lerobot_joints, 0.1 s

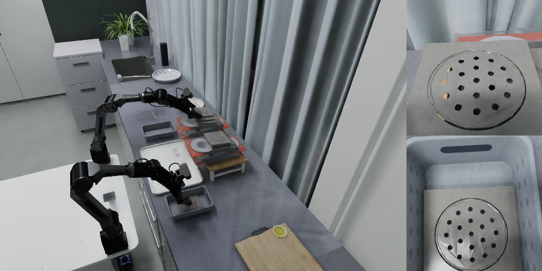R joints 1 74 -51 -4 39 10, 315 -302 94, 54 -5 -84, -8 -100 1, 104. L joints -21 110 -108 24 40 -32, 541 145 205, 83 -4 -55, -5 -100 0, 104. Camera 84 -1063 977, 31 75 -59, 92 -38 0
{"right_j1.pos": 0.7, "right_j2.pos": 73.7, "right_j3.pos": -50.6, "right_j4.pos": -4.1, "right_j5.pos": 39.1, "right_j6.pos": 10.2, "right_grip.pos": 99, "left_j1.pos": -20.8, "left_j2.pos": 109.8, "left_j3.pos": -108.3, "left_j4.pos": 24.1, "left_j5.pos": 40.4, "left_j6.pos": -32.2, "left_grip.pos": 100}

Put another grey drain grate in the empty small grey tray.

{"right_j1.pos": 0.7, "right_j2.pos": 73.7, "right_j3.pos": -52.1, "right_j4.pos": -3.5, "right_j5.pos": 41.3, "right_j6.pos": 9.6, "right_grip.pos": 100, "left_j1.pos": -20.8, "left_j2.pos": 109.8, "left_j3.pos": -108.0, "left_j4.pos": 24.1, "left_j5.pos": 40.1, "left_j6.pos": -32.3, "left_grip.pos": 100}
